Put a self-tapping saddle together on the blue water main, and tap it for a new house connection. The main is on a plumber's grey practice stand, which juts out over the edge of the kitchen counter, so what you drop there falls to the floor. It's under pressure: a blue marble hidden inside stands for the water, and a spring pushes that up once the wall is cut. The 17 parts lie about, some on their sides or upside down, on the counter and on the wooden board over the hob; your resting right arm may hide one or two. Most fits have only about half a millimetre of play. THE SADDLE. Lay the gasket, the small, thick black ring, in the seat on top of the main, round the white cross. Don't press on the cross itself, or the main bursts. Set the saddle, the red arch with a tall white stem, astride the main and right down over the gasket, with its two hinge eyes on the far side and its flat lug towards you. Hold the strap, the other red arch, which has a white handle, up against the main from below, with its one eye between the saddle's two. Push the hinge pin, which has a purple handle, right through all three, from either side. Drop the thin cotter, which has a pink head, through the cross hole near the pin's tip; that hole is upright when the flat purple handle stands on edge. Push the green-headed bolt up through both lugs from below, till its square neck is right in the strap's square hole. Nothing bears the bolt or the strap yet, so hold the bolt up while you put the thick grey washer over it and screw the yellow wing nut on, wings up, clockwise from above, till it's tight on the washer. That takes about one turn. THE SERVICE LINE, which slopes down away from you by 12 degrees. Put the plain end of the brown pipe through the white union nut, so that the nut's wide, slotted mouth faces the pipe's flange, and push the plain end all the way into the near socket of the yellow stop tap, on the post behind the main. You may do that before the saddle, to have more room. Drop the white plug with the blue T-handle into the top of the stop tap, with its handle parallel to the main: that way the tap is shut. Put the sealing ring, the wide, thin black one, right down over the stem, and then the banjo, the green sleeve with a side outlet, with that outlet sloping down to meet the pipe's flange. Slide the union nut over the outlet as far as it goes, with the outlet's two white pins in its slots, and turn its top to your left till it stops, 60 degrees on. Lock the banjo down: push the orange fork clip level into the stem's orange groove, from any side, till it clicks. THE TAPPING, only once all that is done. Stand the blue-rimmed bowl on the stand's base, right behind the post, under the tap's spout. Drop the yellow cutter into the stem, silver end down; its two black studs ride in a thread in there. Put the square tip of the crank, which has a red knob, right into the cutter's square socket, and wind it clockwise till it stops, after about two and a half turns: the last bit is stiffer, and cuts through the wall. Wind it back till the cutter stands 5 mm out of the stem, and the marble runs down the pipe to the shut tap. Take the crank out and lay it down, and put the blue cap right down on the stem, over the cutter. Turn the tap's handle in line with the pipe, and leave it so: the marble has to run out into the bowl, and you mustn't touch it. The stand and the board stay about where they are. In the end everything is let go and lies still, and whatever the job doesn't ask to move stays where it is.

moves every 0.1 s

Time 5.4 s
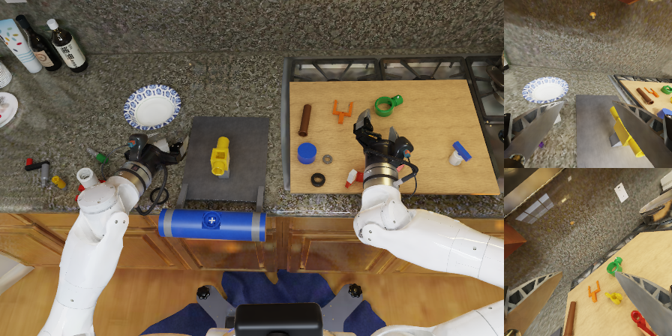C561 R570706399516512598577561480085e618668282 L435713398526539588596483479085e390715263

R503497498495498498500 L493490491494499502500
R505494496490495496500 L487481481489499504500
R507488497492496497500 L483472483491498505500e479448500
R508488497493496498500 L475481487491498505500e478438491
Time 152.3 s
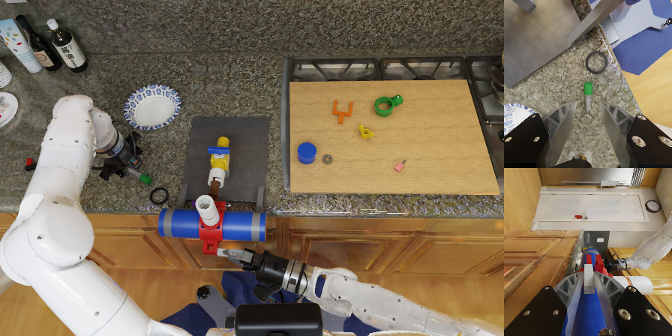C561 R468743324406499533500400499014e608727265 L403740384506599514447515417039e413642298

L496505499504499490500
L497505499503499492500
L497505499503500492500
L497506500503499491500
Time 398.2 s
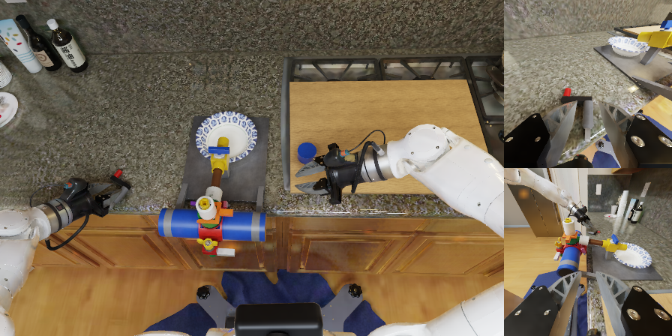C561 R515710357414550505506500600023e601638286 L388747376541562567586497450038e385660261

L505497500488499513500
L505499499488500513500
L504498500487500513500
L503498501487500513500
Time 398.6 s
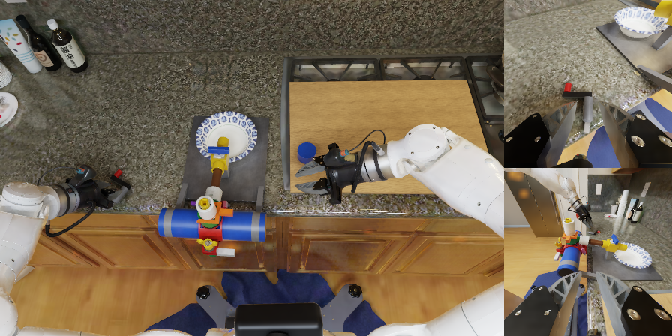C561 R515710357414550505506500600023e601638286 L388746375527580554587504451038e391649266

L503497501488500513500
L503498500488499513500
L504498500487499513500
L504498501487500513500
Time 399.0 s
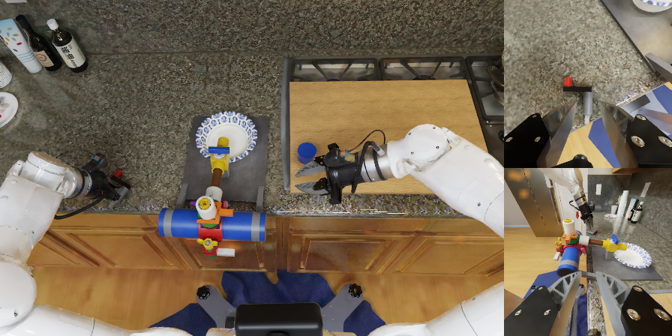C561 R515710357414550505506500600023e601638286 L389745375510592537586511451038e399640276

L502497502488500513500e523489529
L501498501487499513500e524492529
L502497501487499513500
L502497502488499513500
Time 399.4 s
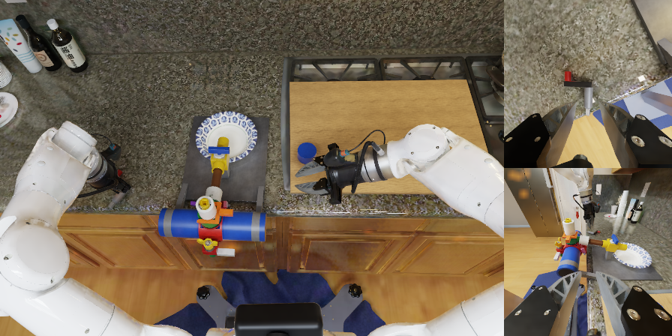C561 R515710357414550505506500600023e601638286 L389744374491598519585517450038e410636288

L501497502488499513500
L501499502493500507500
L500499503
hold
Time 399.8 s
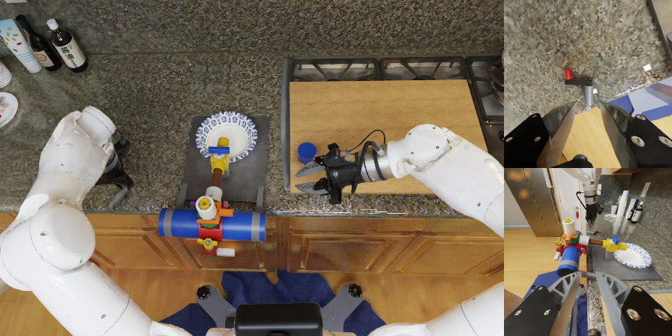C561 R515710357414550505506500600023e601638286 L389744374483598511583520448038e417636296

hold
hold
L498511501
L497520502
L499518501
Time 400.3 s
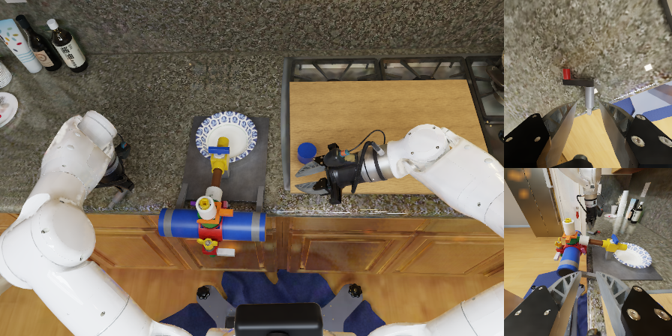C561 R515710357414550505506500600023e601638286 L388749374483598510583520448038e416638297

L500513502500499500500
L500512503e505503507
L500512501e505503507
L497509500
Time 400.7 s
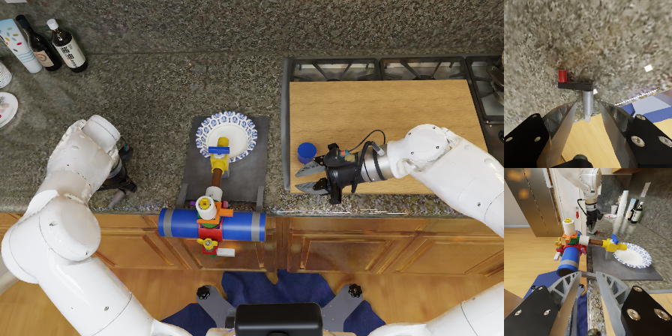C561 R515710357414550505506500600023e601638286 L388753375483598510584520449038e417639299

L498506500
L499506501
L499506502
L499507502
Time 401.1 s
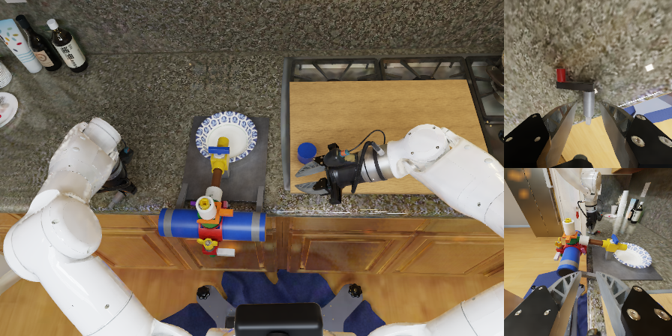C561 R515710357414550505506500600023e601638286 L387756375482598510584520449038e417641300

L500507502
L501505501e505500504
L501502501e505499503
hold
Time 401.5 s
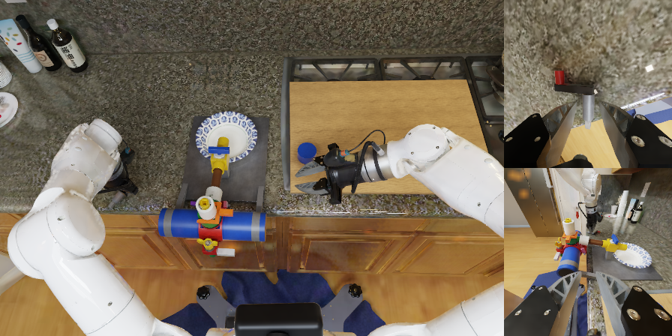C561 R515710357414550505506500600023e601638286 L388757376483598511584520449038e418641301

hold
hold
hold
L500500500500500501462
L500500500500500501462
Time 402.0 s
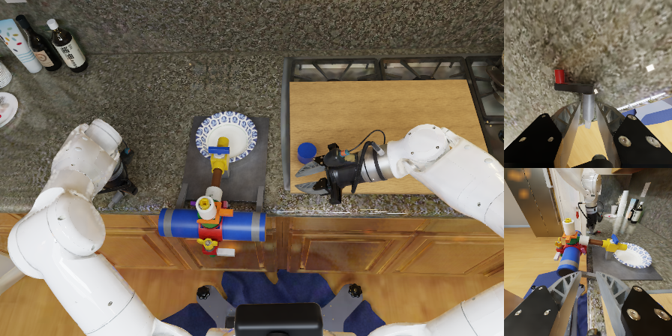C561 R515710357414550505506500600023e601638286 L387757376482598510583521449023e418641301

L501500500500500500476
L501500500500500500479
L501500500500500500479
L501500500500500500479
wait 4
L502485500
L502470499
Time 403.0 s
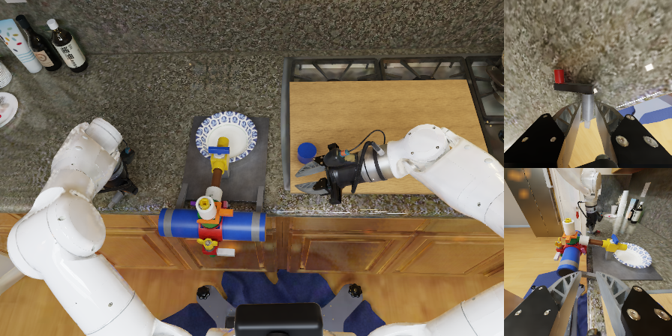C561 R515710357414550505506500600023e601638286 L388754375482598510584520449021e418639300

L504461500503502496490
L508462497505504492490
L513462494507506488490
L518462492508508486490
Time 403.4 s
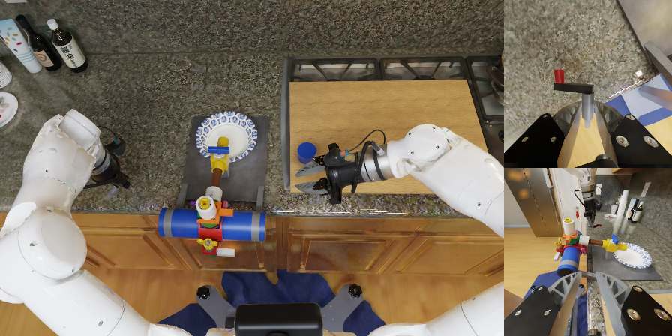C561 R515710357414550505506500600023e601638286 L393738374496598518582513444021e415633289

L518462491508508485490
L519462491508508485490e475498461
L518462491509508485490e475503462
L523461493510508484490
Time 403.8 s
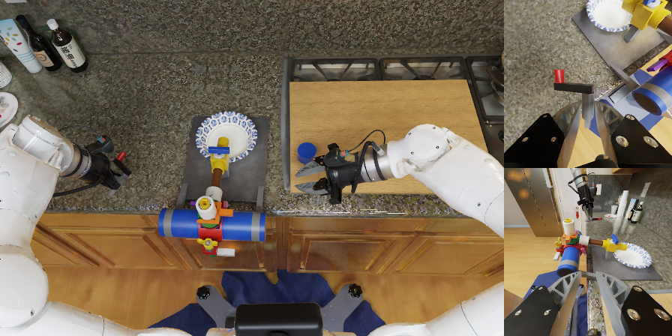C561 R515710357414550505506500600023e601638286 L402723370521594529576503435021e406632274

L521462492509508485490
L520464490508508485490
L520465490509508485490
L520465491509508485490e481516477
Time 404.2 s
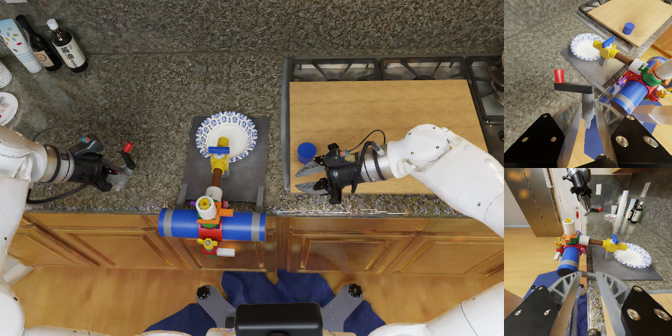C561 R515710357414550505506500600023e601638286 L412709366544582535568495426021e400635264

L522466490509508485490
L524465491509508485490
L526467488509508485490
L526471487509508485490
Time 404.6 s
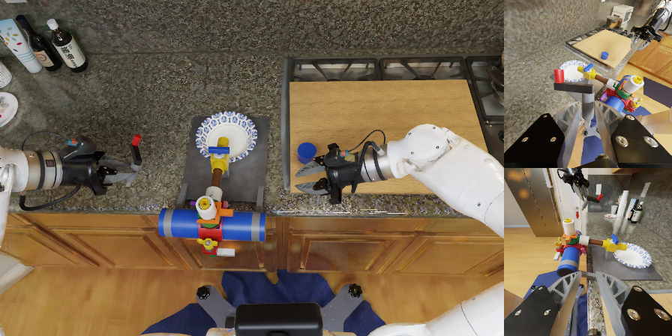C561 R515710357414550505506500600023e601638286 L422695361565566539557492418021e394642256

L529474486509508485490
L531476485508508485490
L532480484508509485490
L531484484508509485490e486529490
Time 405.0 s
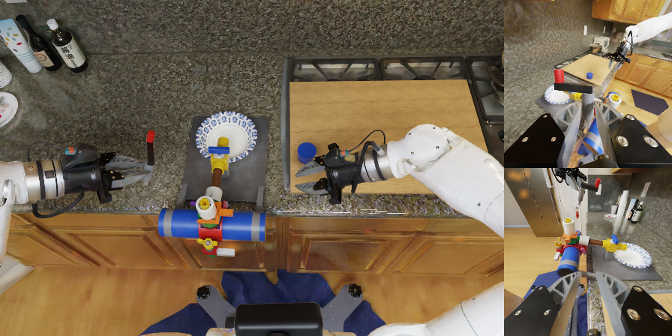C561 R515710357414550505506500600023e601638286 L435686356581545537545491411021e389650251

L519492490505505491490e490521494
L521495489505505491490
L527494487507507488490
L520499489504506491490
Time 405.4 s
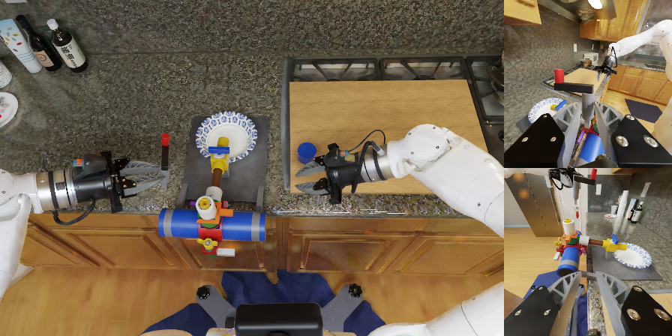C561 R515710357414550505506500600023e601638286 L445683351590529532536493407021e386658248

L520503490504505491490
L526502488506506489490
L523506488504505491490
L518505490504504492490
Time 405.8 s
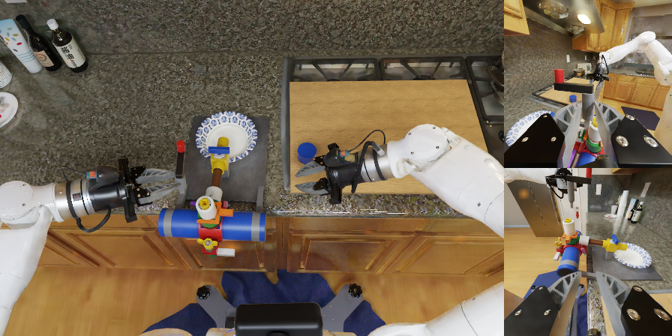C561 R515710357414550505506500600023e601638286 L453684347595515527528496404021e384662248

L517504491504504492490
L516506492503504493490
L513504494503503495490
L509502495502502496490
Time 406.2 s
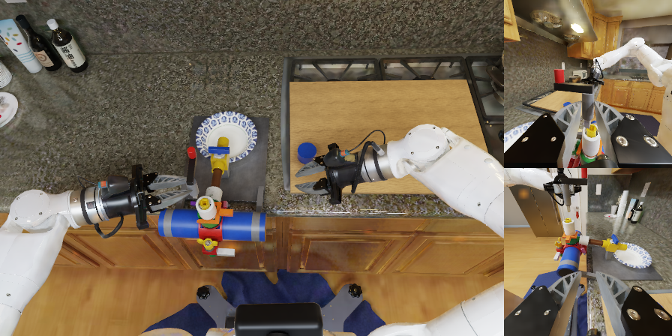C561 R515710357414550505506500600023e601638286 L459685344597506523523498403021e383665249

L506503496501501497490
L504505498501501498490
L504506499
L504507499501501498490
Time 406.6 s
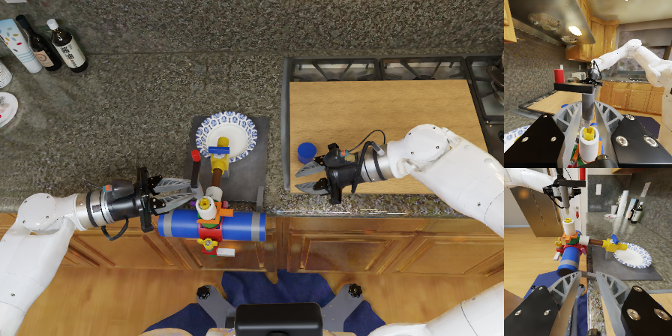C561 R515710357414550505506500600023e601638286 L462687343598502522522499402021e383666249

L504507498
L503506498
L501503499
Le499505500
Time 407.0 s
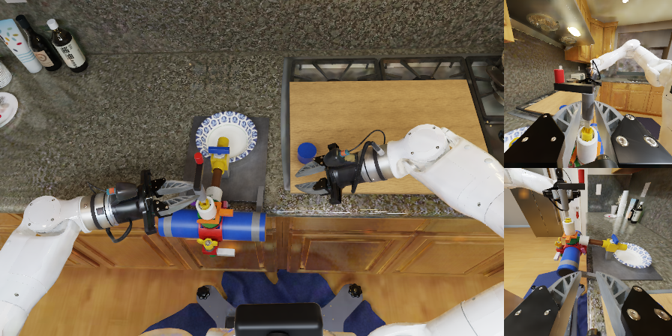C561 R515710357414550505506500600023e601638286 L463688342598501521521499402021e383667250

Le499505501
hold
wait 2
L500501501
L501502502500500501490
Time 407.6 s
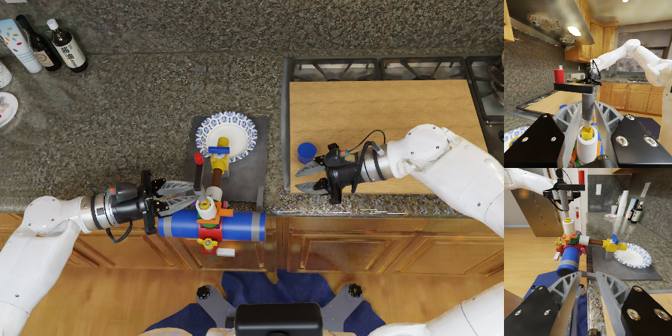C561 R515710357414550505506500600023e601638286 L463689343598502521521499402021e383668249

L501501501
hold
hold
hold
L500501501500500501490
